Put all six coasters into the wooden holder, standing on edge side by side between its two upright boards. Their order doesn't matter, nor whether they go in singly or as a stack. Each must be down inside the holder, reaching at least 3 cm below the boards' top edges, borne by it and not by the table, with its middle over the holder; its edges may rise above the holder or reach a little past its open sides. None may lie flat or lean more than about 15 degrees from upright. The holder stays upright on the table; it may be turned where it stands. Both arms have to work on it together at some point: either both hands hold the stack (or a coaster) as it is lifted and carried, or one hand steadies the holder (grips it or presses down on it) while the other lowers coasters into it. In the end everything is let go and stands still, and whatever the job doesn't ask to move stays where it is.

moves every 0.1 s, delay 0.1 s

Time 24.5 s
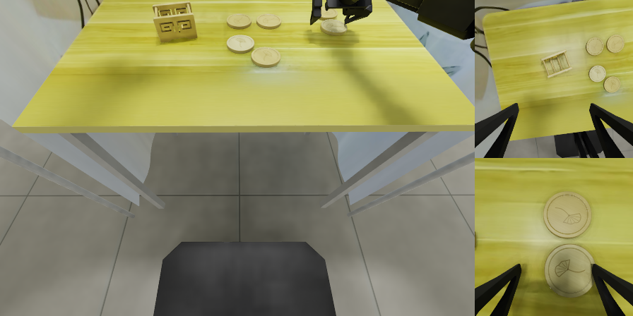C560 R565575406498586550600500504099e585515309 L449513379504595531599499488099e414482294

R510508499
R509509498
R508509498
R508510497
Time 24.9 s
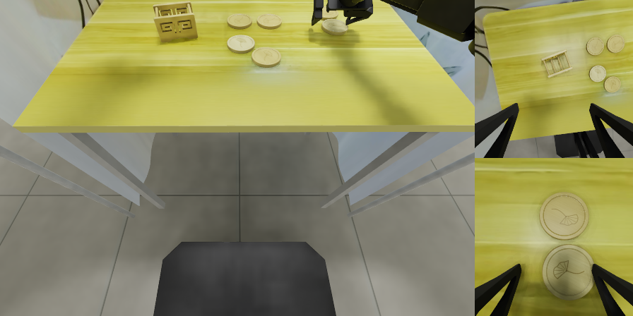C560 R566575407498586551600500504099e585516309 L449513380504595531599499488099e414482294

R508510497
R507510497
R507510497
R508510497
R508510497
R508510497
R506509497499501500464
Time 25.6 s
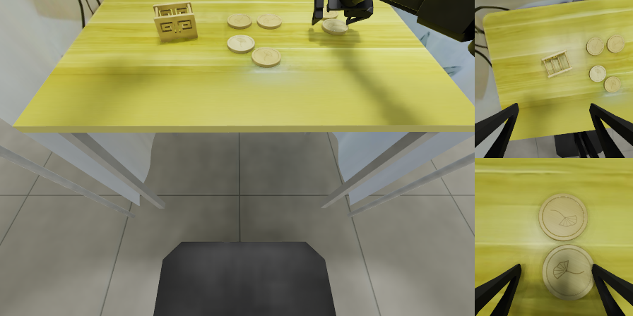C560 R566575407498586552600500503099e586516309 L449513380504595531599499488099e414482294

R505509497499501500464
R502509496498500500478
R499509495
R499509495
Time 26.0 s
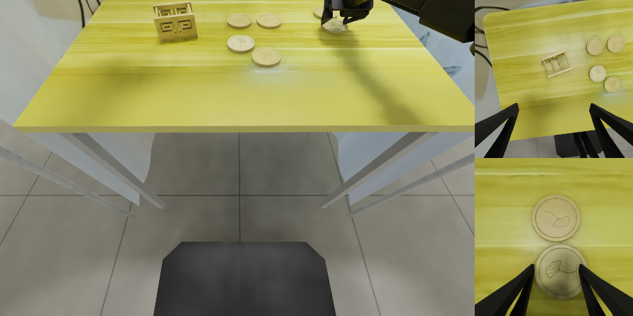C560 R568575407500585553600500502062e586516308 L449513380504595531599499488099e414482294

R499508496
R498508496
R500493495
R501477494
R489475485500496500500
R480474480502494500500
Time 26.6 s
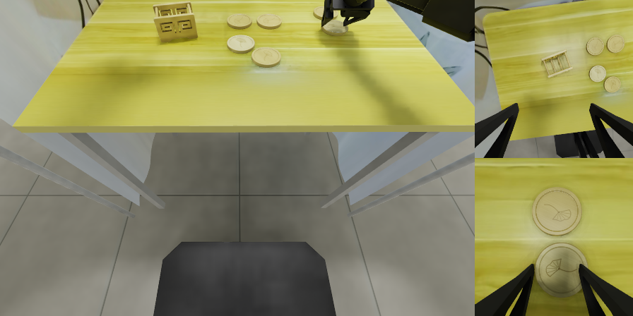C560 R568574402500587548600499502062e590515307 L449513380504595531599499488099e414482294

R473474478503491500500
R468477478503491500500e519495490
R468481476503491500500e517499491
R468484476503491503500
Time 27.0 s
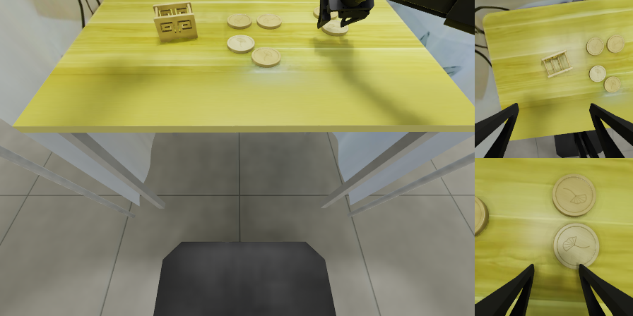C560 R559570394497587550600498510062e596514304 L449513380504595531599499488099e414482294

R471490473501491501500
R472489473501492501500
R471487474502492501500
R471488474502492500500
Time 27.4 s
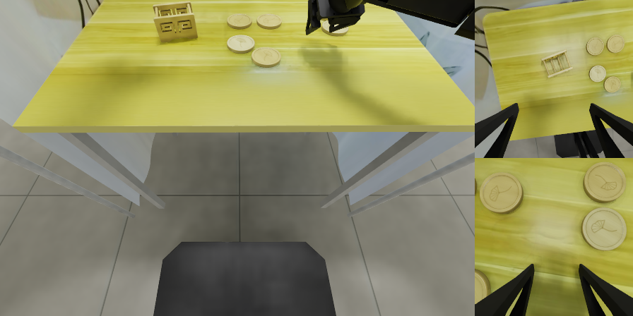C560 R549570383491587548598499519062e600514302 L449513380504595531599499488099e414482294

R471489472502492501500
R473489473502492501500
R474490473502492500500
R473490473502492500500
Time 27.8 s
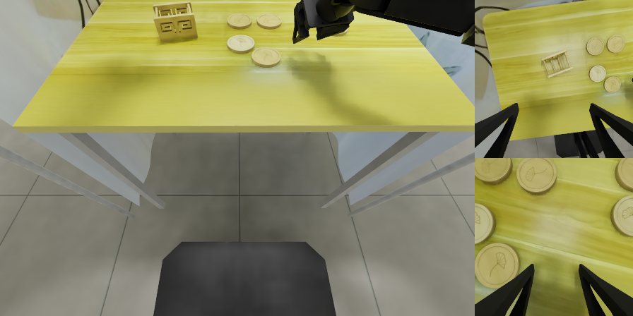C560 R538569371486587547596500528062e602515301 L449513380504595531599499488099e414482294

R472490472502492500500e501503500
R472490472502492500500e499504501
R468491472501492502500
R472487476502492501500
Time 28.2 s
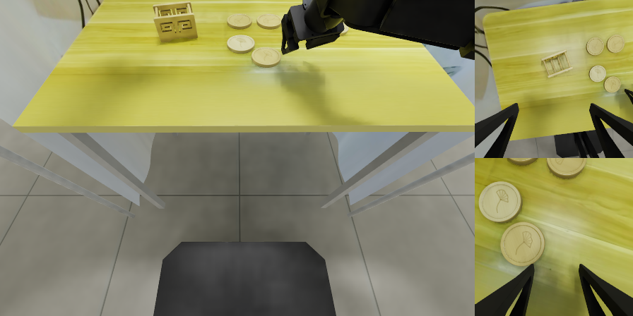C560 R531570362484588546594500534062e602517301 L449513380504595531599499488099e414482294

R477487483503493501500
R479492492503495500500
R480496498502496500500
R480499500501496500500
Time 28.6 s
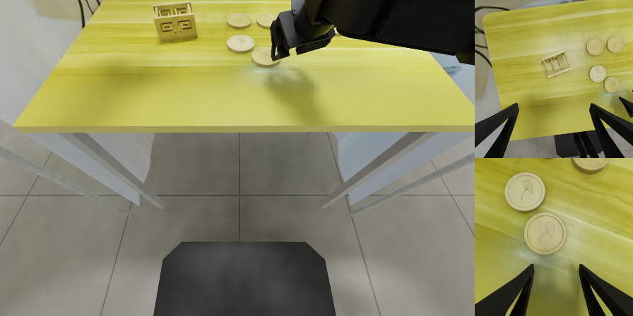C560 R524569357481587545592500540062e600517302 L449513380504595531599499488099e414482294

R485500501502497500500
R493497504
R496497506
R497497508
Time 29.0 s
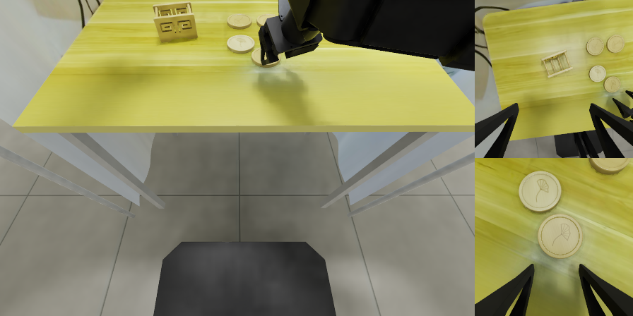C560 R520571357479587545591500542062e597519304 L449513380504595531599499488099e414482294

R496498509
R496499509
R496498510
R498497508
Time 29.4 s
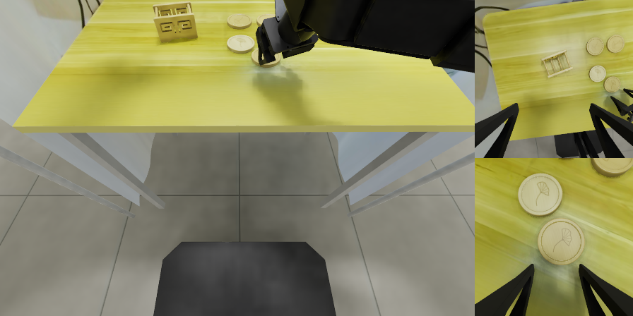C560 R518572359479587544591500542062e595519305 L449513380504595531599499488099e414482294

R499495506
R499494504
R498494503
R498494503
R499494503
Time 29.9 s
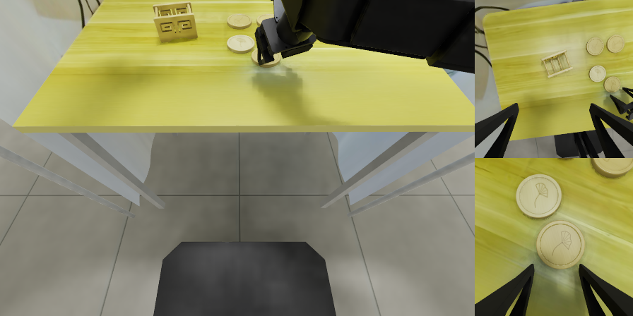C560 R518573360479587545591500542062e594519305 L449513380504595531599499488099e414482294

R500495503
R500494503
R500494502
R499496501e501502500
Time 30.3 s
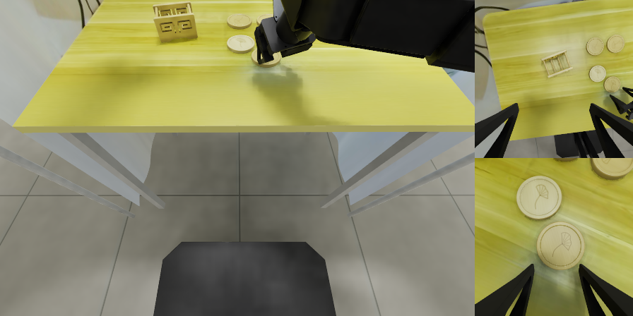C560 R518572360479587546591499542062e594519305 L449513380504595531599499488099e414482294

hold
R498501498
R499502498
R499502498
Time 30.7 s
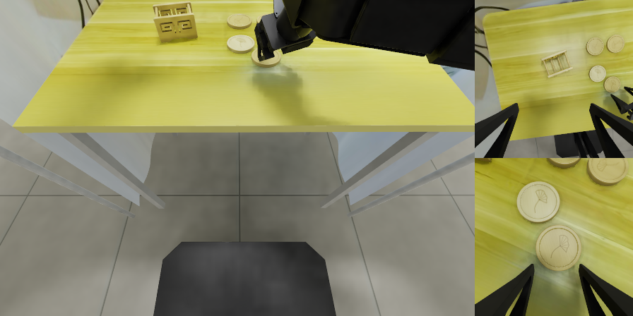C560 R518571361480586547591498542062e594519305 L449513380504595531599499488099e414482294

R500502498
R500501499
hold
hold
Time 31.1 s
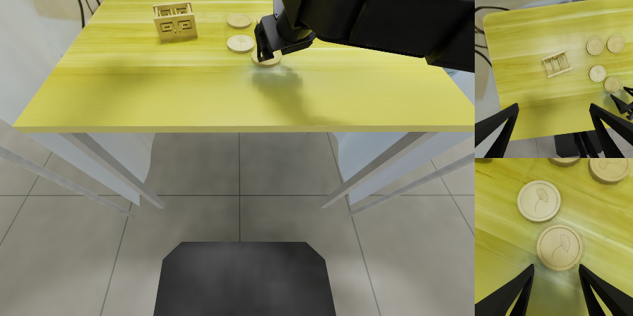C560 R518571361480586546591499542062e594519305 L449513380504595531599499488099e414482294

hold
R498500508499500500535
R496500516499500500535
R496500523500502500521
R498500522
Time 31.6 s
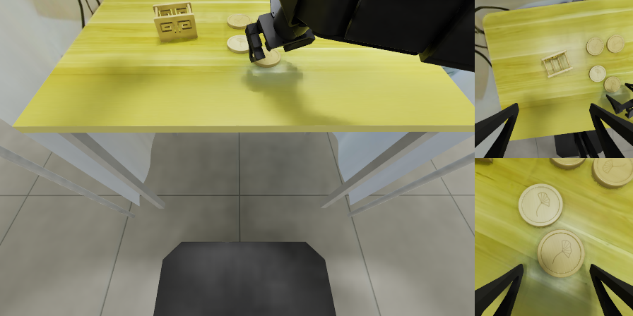C560 R516572365479587545590499543096e592520306 L449513380504595531599499488099e414482294

R500499515
R502503508
R501506504
R500509501
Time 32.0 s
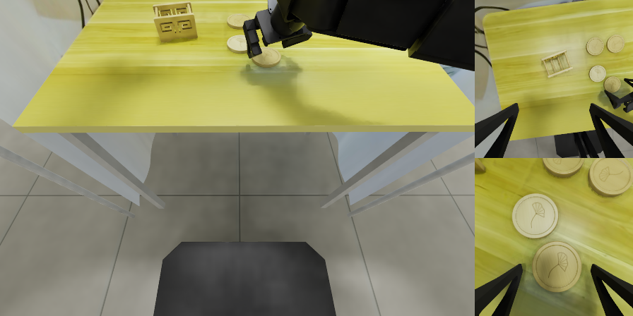C560 R516574368479587546591499542096e590520307 L449513380504595531599499488099e414482294

R501508501
R501507501
R501508502
R501507501
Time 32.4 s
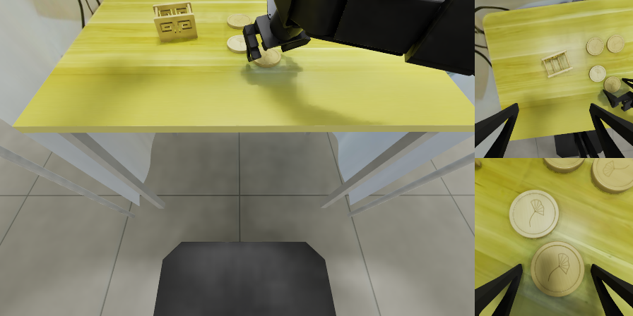C560 R516576368479587545591500542096e590522307 L449513380504595531599499488099e414482294

R501506501
R500504502
R500505501
R500504501
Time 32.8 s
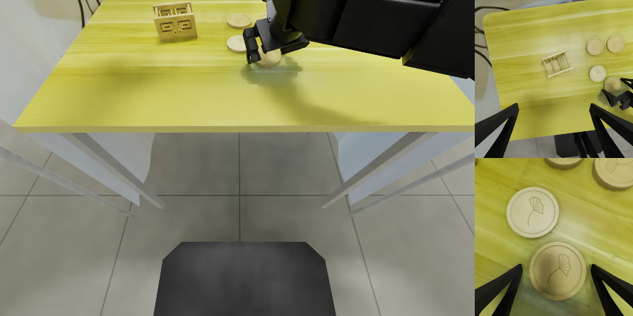C560 R516577368479587545591500542096e590522307 L449513380504595531599499488099e414482294

R501503501
R501503501
R501503501
R501503501
R501503501
R501503501
R501503500500500500467
R501503500500500500467
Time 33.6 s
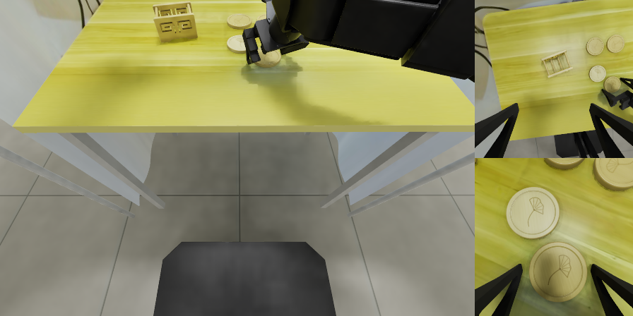C560 R515577368478586546591500542080e590523307 L449513380504595531599499488099e414482294

R502503500499500499480
R502502500499500499488
R502502500500500500488
R502502500500501500488e501504499
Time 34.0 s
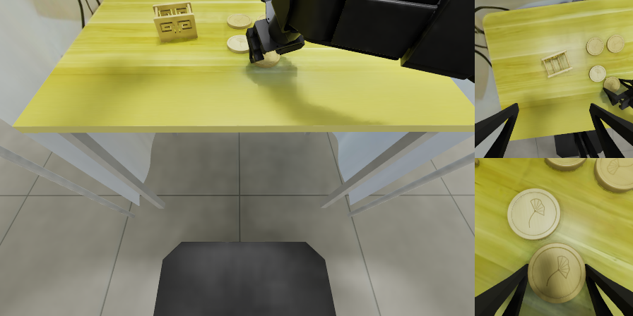C560 R515577369478586546590500543076e589523307 L449513380504595531599499488099e414482294

R502502499
R501502499
R501502499
R501502499
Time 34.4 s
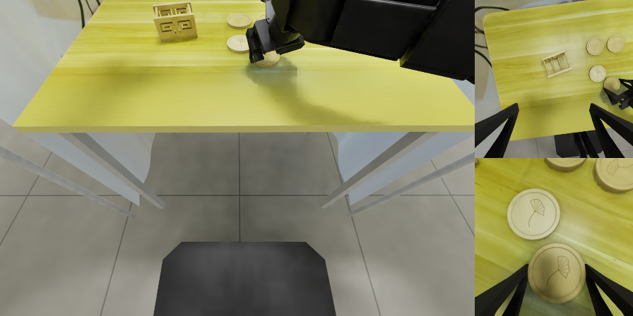C560 R515577369479586546590499543076e589523307 L449513380504595531599499488099e414482294

R501502499
R501502499
R501502499
R501502499
R501502499
R501502499
R501502499
R501502499
R501502499
R501489499
R501476499
R489466502501494500490
R476460506503488502490
R476469513504491502490
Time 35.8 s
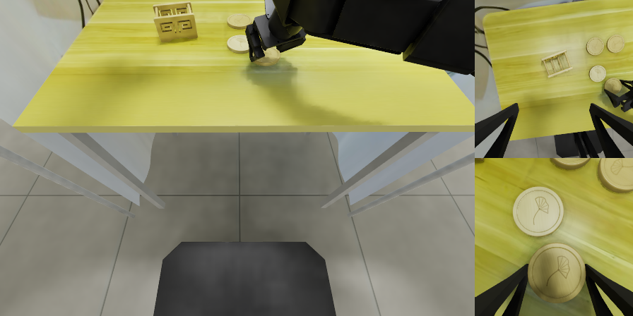C560 R513572368477588542587499549076e588521308 L449513380504595531599499488099e414482294

R480484515502495502490
R485491514502497501490
R489491513
R492490508
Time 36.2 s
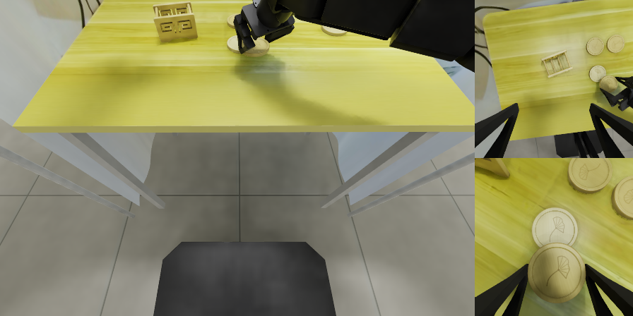C560 R507572372475588541584499554076e583519309 L449513380504595531599499488099e414482294

R492491507e495502501
R493492507e496503501
R492494506501499503490
R492494506
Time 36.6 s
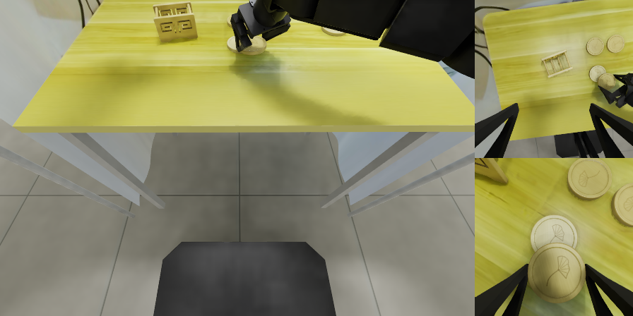C560 R506573374475588541584499554076e581520310 L449513380504595531599499488099e414482294

R493493507
R493492506
R494491503
R495490502
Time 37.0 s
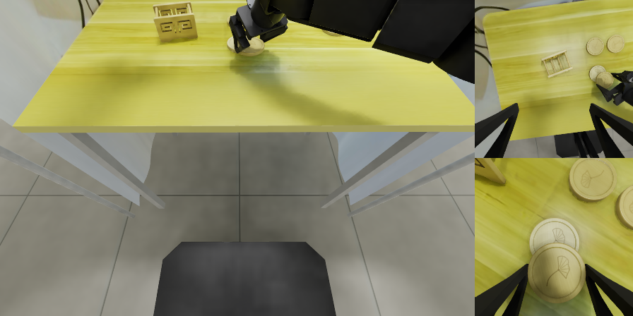C560 R505574376475588541584499554076e579521311 L449513380504595531599499488099e414482294

R495490501
R494490501
R495491500
R496494500
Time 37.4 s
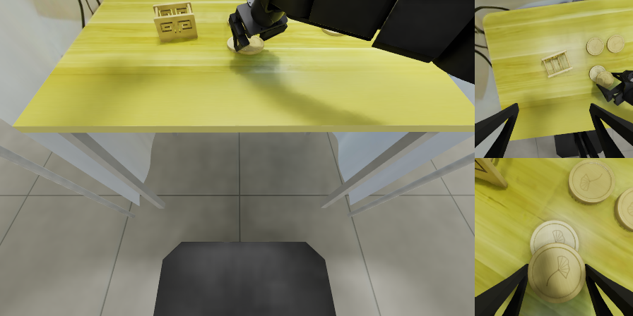C560 R505573376474587541584500554076e579521311 L449513380504595531599499488099e414482294

R498495500
R499496500
R499497500
R499498500
R499498500
R499498500
R499498500
R499498500
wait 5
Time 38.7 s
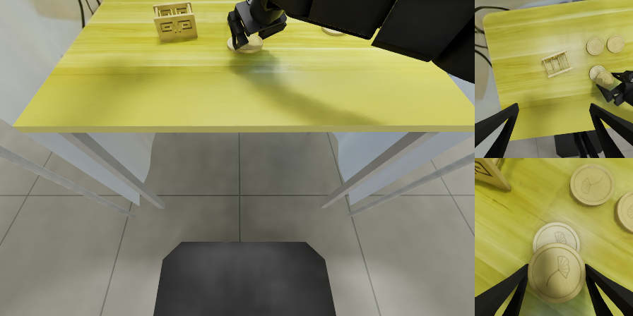C560 R504572376473587542584500554076e577521311 L449513380504595531599499488099e414482294

hold
R494500510
R487500520
R490504523
R499509519499504499490
R507513512499504499490
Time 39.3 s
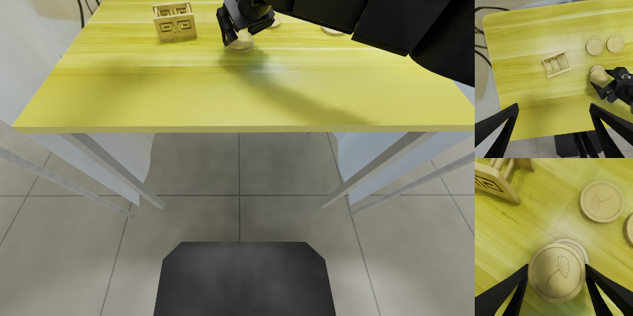C560 R497572381472586542582500557076e572520312 L449513380504595531599499488099e414482294

R509516507499503499490
R506514502499501499522
R506513501498502499522
R506512500498502499516
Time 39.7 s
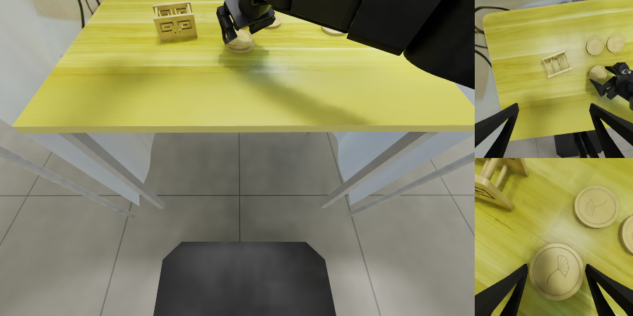C560 R498572383472586543583499556094e570521313 L449513380504595531599499488099e414482294

R505512500
R505512499
R505512499
R504510500
